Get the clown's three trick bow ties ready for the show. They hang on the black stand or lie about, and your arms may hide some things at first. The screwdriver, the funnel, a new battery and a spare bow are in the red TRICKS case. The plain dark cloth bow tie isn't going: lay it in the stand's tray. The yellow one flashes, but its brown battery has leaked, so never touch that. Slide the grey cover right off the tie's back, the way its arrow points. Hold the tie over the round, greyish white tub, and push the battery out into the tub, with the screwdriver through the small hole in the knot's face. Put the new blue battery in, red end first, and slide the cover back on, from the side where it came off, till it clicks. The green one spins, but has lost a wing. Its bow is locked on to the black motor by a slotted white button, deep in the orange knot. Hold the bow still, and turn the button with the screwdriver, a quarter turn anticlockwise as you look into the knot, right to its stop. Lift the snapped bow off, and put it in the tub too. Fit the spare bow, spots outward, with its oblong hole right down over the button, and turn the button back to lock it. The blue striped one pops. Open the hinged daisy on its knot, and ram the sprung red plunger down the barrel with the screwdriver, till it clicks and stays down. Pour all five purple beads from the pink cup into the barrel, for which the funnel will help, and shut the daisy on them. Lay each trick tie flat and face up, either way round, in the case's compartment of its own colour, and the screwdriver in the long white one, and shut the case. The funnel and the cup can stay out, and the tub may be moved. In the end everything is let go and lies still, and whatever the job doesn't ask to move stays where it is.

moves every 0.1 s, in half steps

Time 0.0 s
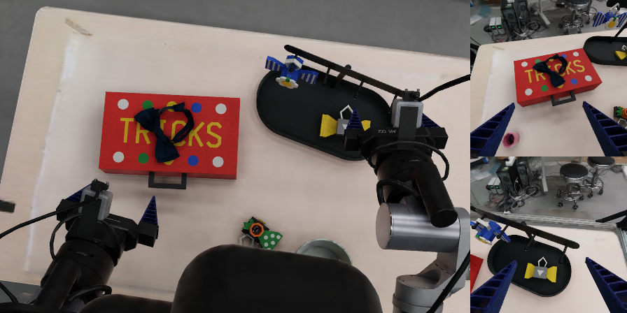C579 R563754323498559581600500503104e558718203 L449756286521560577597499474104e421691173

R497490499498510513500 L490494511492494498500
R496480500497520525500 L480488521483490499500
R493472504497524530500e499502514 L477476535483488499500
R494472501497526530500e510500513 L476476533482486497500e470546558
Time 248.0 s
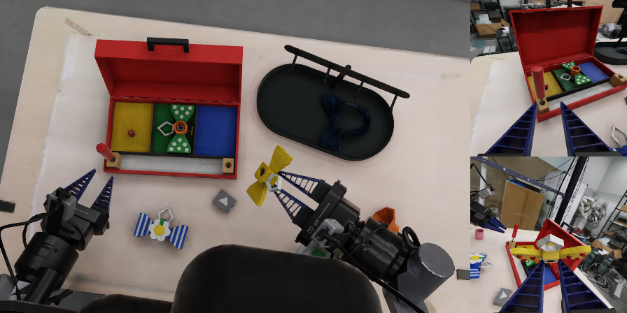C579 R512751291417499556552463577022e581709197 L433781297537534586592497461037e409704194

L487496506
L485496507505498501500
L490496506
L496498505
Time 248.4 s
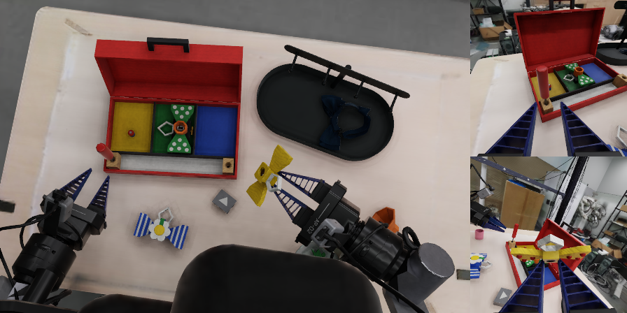C579 R512751291417499556552463577022e581709197 L432781297536532587593498462037e410704194

L499496505
L499496505
L498496504
L498496504
L498496504
L498496504
L498496504
L498498504
hold
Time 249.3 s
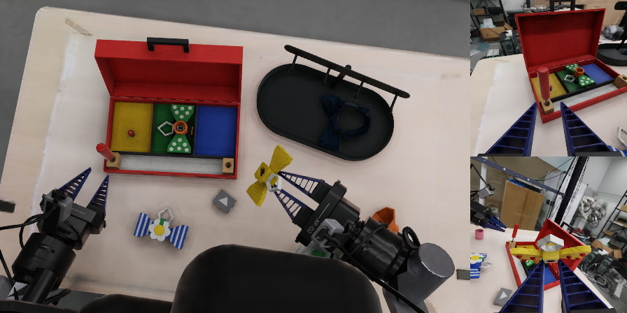C579 R512751291417499556552463577022e581709197 L431780298536532588593499462037e410704194

hold
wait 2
L503500520496498500500
L504500533493498500500
L510496531
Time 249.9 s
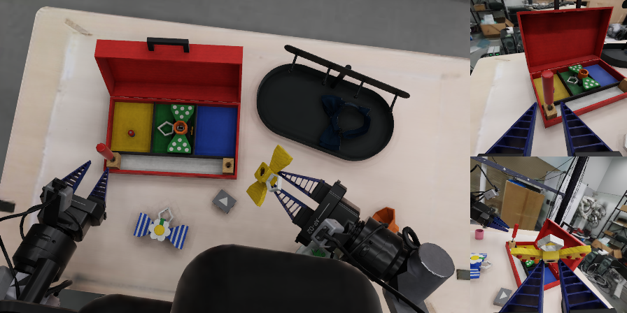C579 R512751291417499556552463577022e581709197 L431780302535534587593498464037e409705196

L509502523497500499500
L509506518
L509504518
L506504510
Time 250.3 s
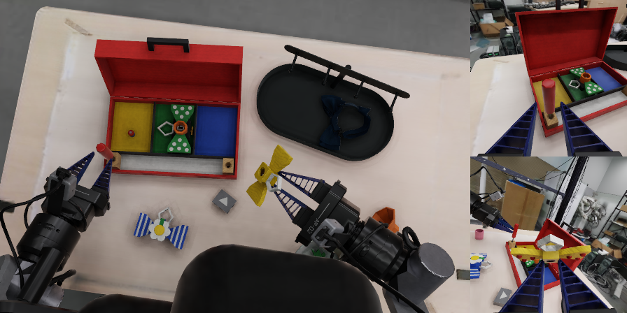C579 R512751291417499556552463577022e581709197 L433781306535535587593497464037e409706199

L504504507
L504506507
L507506507
L507506507
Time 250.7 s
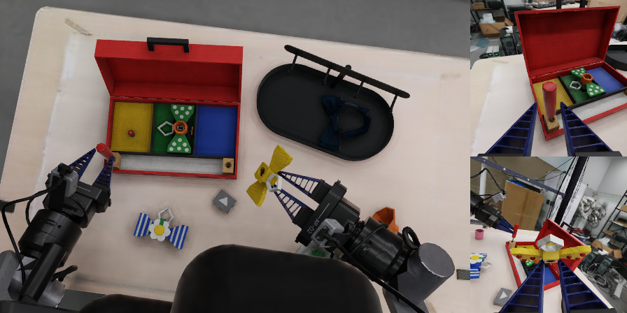C579 R512751291417499556552463577022e581709197 L433782308535535587593497464037e409707200

L507506507
L507506507
L504504502
L504502500
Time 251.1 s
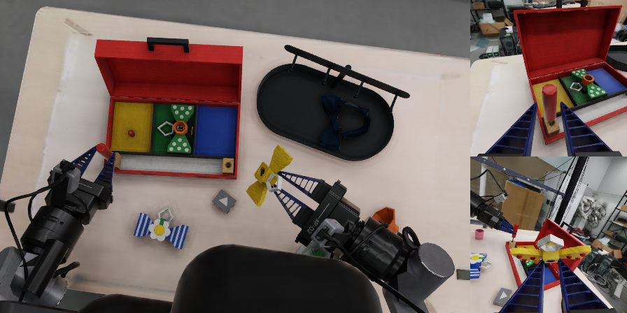C579 R512751291417499556552463577022e581709197 L434782309535535587593497464037e409708202

L503502498497502499464
L503502498497502499464
L502500499500500500478
L503500501500500500484
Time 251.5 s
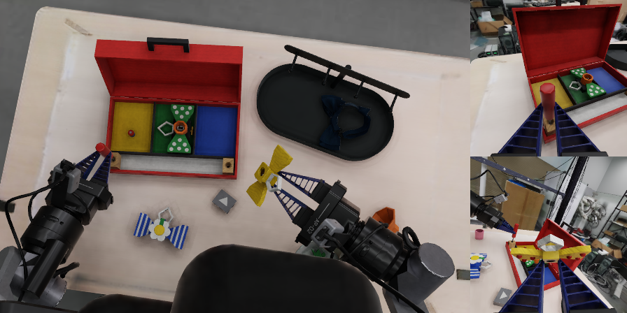C579 R512751291417499556552463577022e581709197 L434783309535536586593496464018e408707202

L502500499500500500484
L502500499500500500484
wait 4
R506506491509492492490 L500480500
R515512482520484483490 L500462500
R522516482525482480490 L502450499
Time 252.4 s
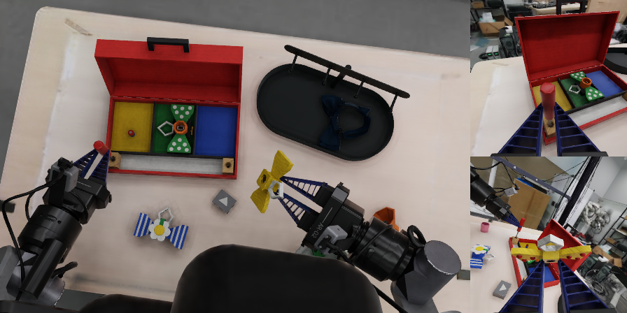C579 R514752288413500549543452576022e583709198 L434778309535536587593497464018e406705200

R520516483525482480490 L502448499
R520518483524480478490 L511458495498504501490
R521516485526480477490 L519470493
R518514487524484481490 L546484486495510499490
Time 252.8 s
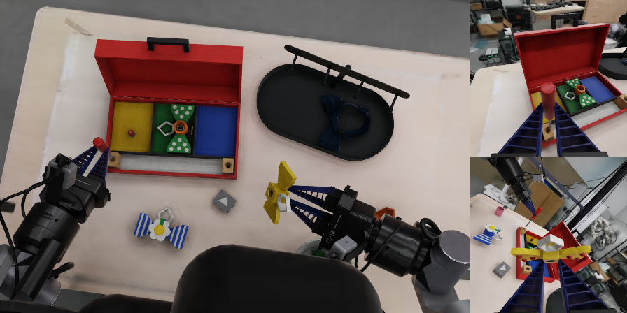C579 R518755284407506537524433570022e586708203 L437770308537537585592497462018e401700198

R515512486520486483490 L566492481490516499490
R512510488515488486490 L561494484490516499490
R515510491516488488490 L563490485492516498490
R514512489519486486490 L568490482492516498490
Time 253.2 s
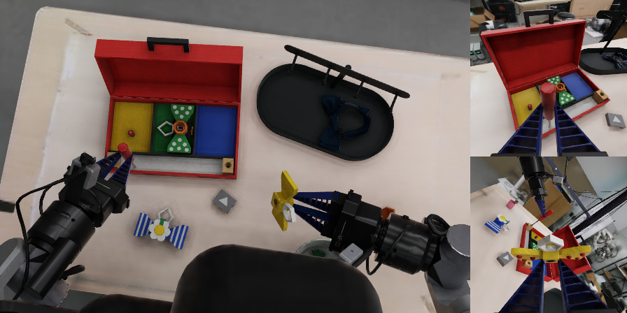C579 R520757281405511529510423563022e588707205 L449769305545543578588493453018e395697201

R514512489517488485490 L562488483493514500490
R513508490515488486490 L561488484493514500490
R513510487518486484490 L568488482490516499490
R513508490518486487490 L562488483492516498490
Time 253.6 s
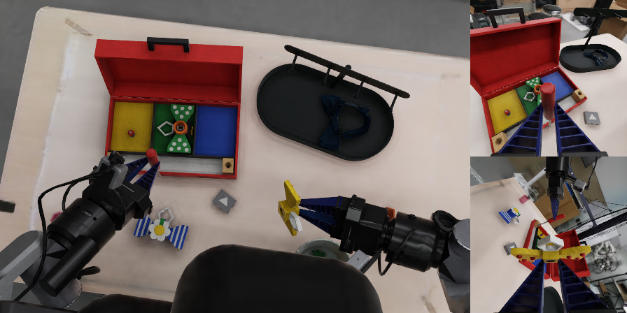C579 R523759278404518522496415553022e590705207 L462767301553547570583490444018e391695208

R512508488516486488490 L562488483492516498490
R514512489518486484490 L566490481490516499490
R513510490515488486490 L562488483493514500490
R512508488516488488490 L562488483493514500490
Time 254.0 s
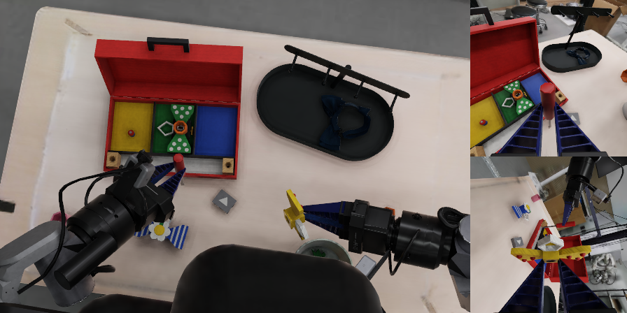C579 R525761276404525516483411542022e593704208 L474765298560551562577486437018e388695218

R512510485519486486490 L567490480490516499490
R512508488517488485490 L561488484493516500490
R512508488517488485490 L560488482493516500490
R513510487519486486490 L566490481491516501490
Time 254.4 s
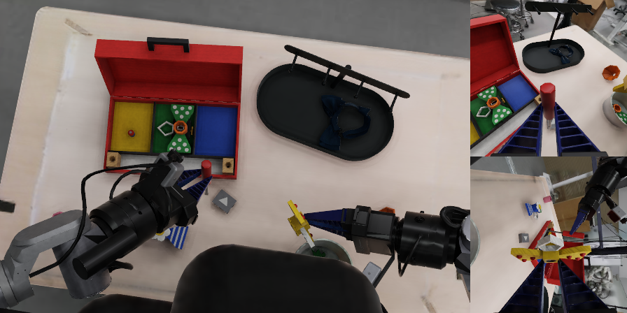C579 R528763273406533510470409528022e595702208 L487763294566554552570481431018e388695230

R512510488516488488490 L560488482493516500490
R512508488515488486490 L560488482493516500490
R513510487518486484490 L564490482491516501490
R512510488518486487490 L559488485493514500490e524512546
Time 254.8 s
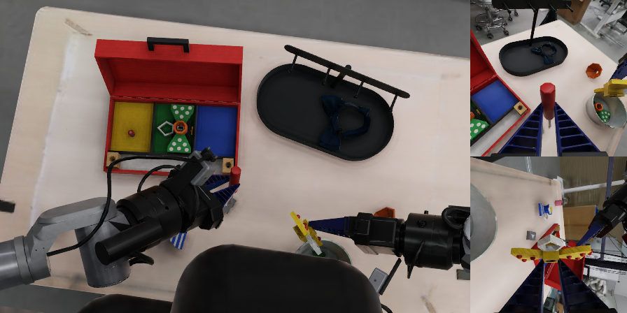C579 R530765270409542506459410513022e597700207 L499761291571557541562477425018e391696242

R512510488516488488490 L561488484493514500490e527512544
R513510487518486484490 L566490481490516499490
R513510487517488485490 L559488485493516500490
R512508488516488488490 L555492487493514500490
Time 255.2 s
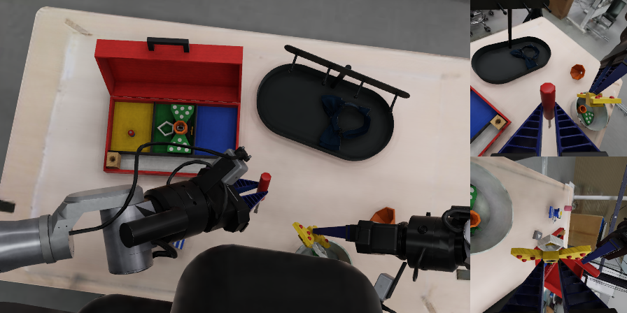C579 R533767268413550503450413498022e599698206 L512758287575559529553471421018e398698252

R513510487518486487490 L564492482491516501490
R513508490518488487490 L559492485493514500490
R513510490518488487490 L557492486493514500490e544506541
R515510486518486484490 L560494482491516501490
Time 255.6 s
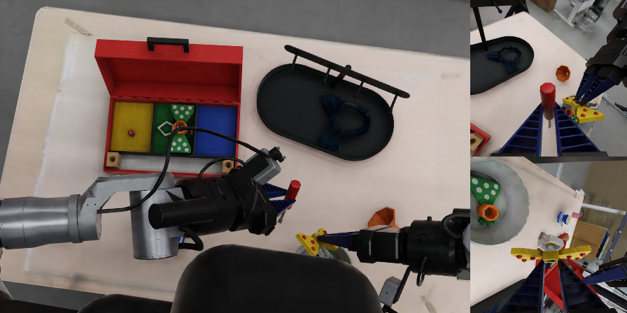C579 R536770265419558502443420482022e601695204 L524756283578560517544465417018e406699262

R513508490515488486490 L557490486493514500490
R512508488516488488490 L555492487494512501490
R513510487519486486490 L562492483491514501490
R513510487517488485490 L557492486493514500490
